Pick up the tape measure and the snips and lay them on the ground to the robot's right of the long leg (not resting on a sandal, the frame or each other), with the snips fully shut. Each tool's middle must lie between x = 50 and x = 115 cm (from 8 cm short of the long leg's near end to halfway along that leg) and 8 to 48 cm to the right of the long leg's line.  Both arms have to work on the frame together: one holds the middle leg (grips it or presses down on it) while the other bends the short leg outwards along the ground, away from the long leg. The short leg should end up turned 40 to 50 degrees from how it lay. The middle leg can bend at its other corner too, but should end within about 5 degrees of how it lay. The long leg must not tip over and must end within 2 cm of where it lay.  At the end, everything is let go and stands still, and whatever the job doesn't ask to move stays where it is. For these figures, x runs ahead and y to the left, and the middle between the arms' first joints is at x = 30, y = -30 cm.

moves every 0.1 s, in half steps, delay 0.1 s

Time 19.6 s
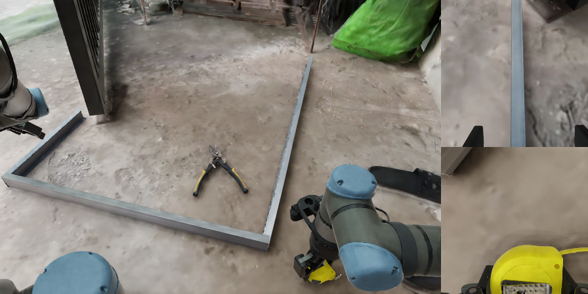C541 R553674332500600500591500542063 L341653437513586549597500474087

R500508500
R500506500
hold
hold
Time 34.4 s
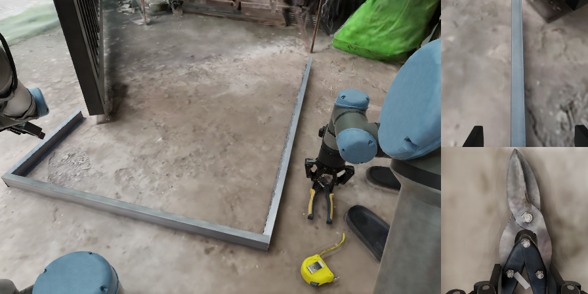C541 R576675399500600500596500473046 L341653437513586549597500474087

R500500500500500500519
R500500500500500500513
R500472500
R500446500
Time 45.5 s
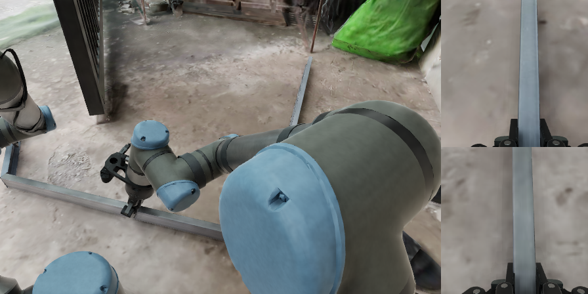C541 R434671374467594510528500596021 L310670445478586545590500543021

L489498498502494499490
L490498497
L490498497500494500490
L490498497
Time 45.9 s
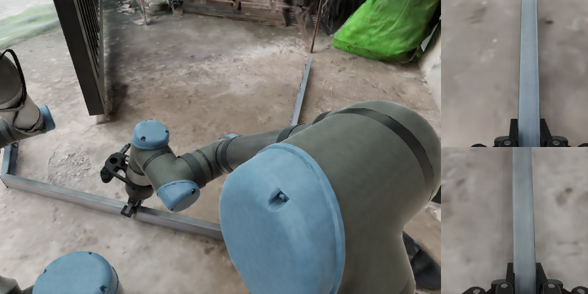C541 R434671374467594510528500596021 L309670444477586545589500545021

L490498497501496502490
L493498498501496502490
L491498499
L490500497500496500490
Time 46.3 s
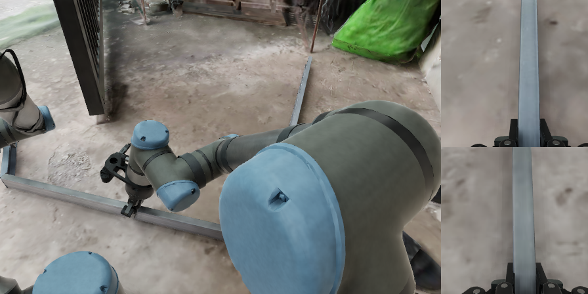C541 R434671374467594510528500596021 L307670444476586544588500547021

L491498499500496500490
L491498499
L491498499500496500490
L494498500
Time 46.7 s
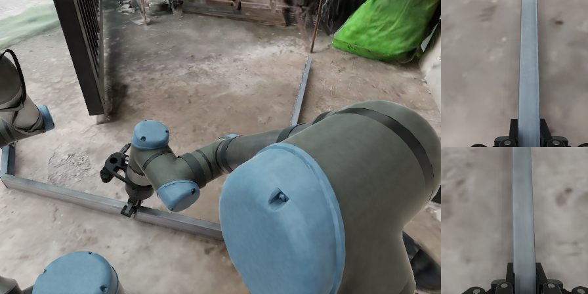C541 R434671374467594510528500596021 L307671443475587543587500549021

L494498500
L496498501
L496498501
L496498501
L496498501
L496498501
L496498501
R499502498498500501540 L496498501503498501540
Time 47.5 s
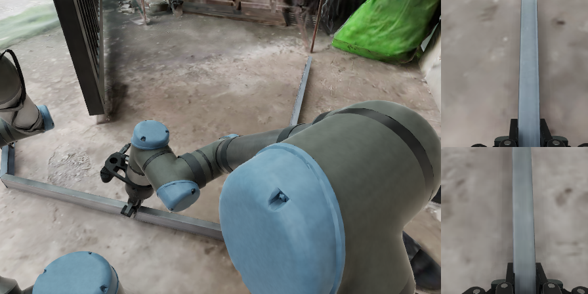C541 R434671374467594510528500596021 L306671443475587543587500550021

R499500498498500501540 L496496501503498501540
R499500498500500500540 L496496499501498502540
R500500500500498500540 L499498498500500500540
R506480498500498500540 L505480490500500500540
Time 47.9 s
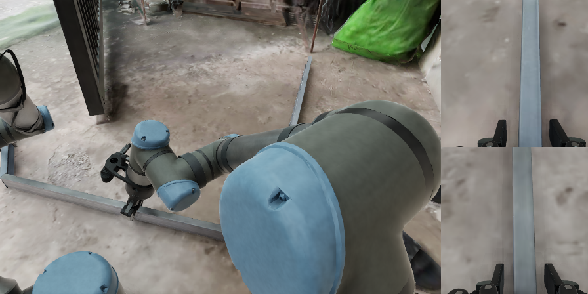C541 R434671374467594509528500596050 L306671443474586543586500550052

R513460494500498500531 L509460484502500499528
R523428494500500500519 L518434466500500500515
R531416491500500500506 L522420461
R537402491 L528406452
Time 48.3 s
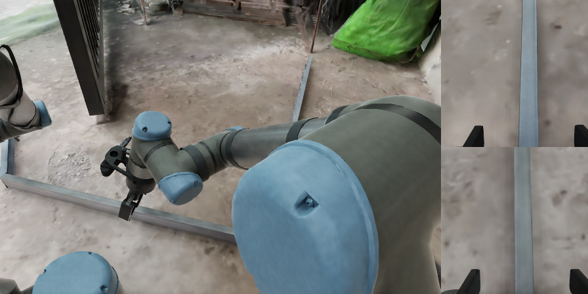C541 R437662373467594509528500596087 L308663440475586544586500550087

R537400489 L526404453
R537402489 L526408453
R534408488 L525412455
R526428491 L520432466
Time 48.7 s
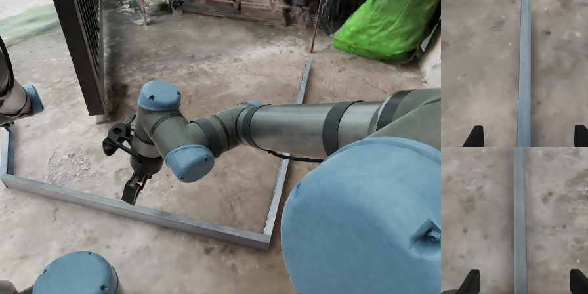C541 R443644371467594509528500596087 L313646431475586544587500550087

R519446493 L514448474
R508474499 L506476487
R504488501 L502490493
hold
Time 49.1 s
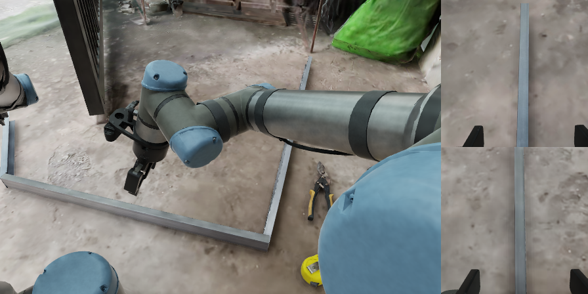C541 R447636370467594509528500596087 L315638427475586544587500550087

hold
hold
hold
hold
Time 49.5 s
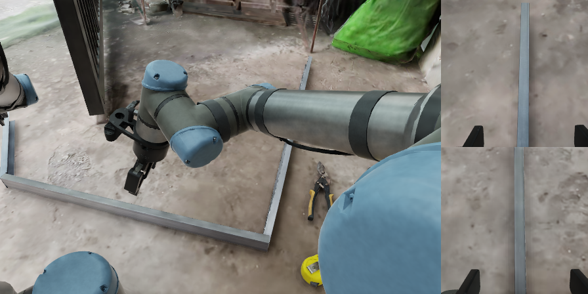C541 R447636370467594509528500596087 L315638427475586544586500550087

hold
hold
hold
hold
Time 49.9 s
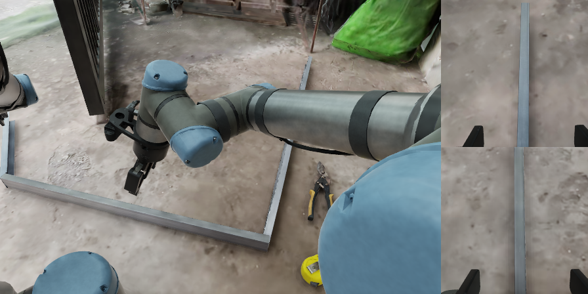C541 R447636371467594509528500596087 L315638427475586544586500550087

hold
hold
hold
hold
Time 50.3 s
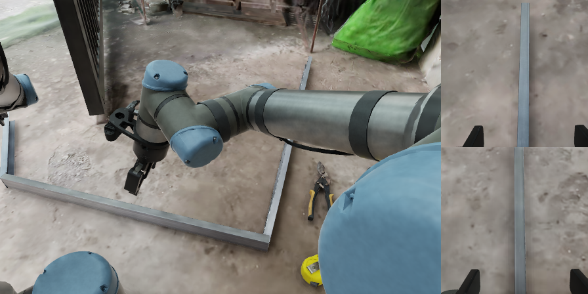C541 R447636371467594509527500596087 L315638427475586544586500550087

done
